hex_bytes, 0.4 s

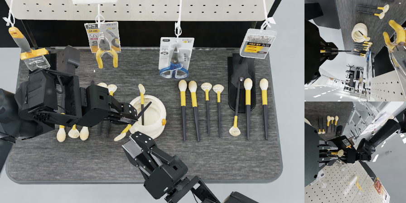R -38 859 270, -67 -8 74, 46 -83 32, 26. L -50 875 337, 77 64 4, 63 -76 17, 7. Camera 1143, 0 92 39, 100 0 0

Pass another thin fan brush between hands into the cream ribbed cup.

7F77FC8B2800800800C2B7FA7FA808800800800FFF
